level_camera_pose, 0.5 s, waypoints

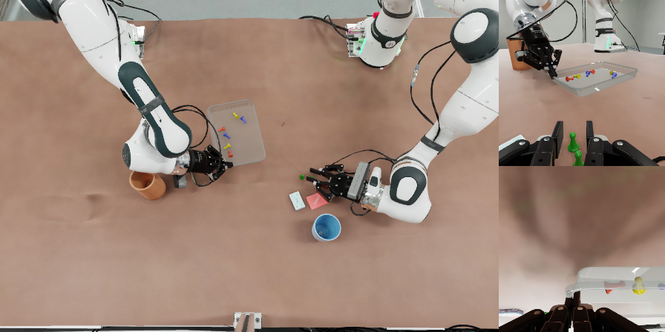R -89 1007 378, 73 67 16, -21 0 98, 4. L 192 990 333, -88 22 42, 44 3 90, 30. Camera 1037, -2 94 35, 100 2 0
R478752344573567516479500598004 L548747333412522542544503590030

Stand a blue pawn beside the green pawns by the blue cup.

R478752345573567515479500598000 L535739348447581524542501591030
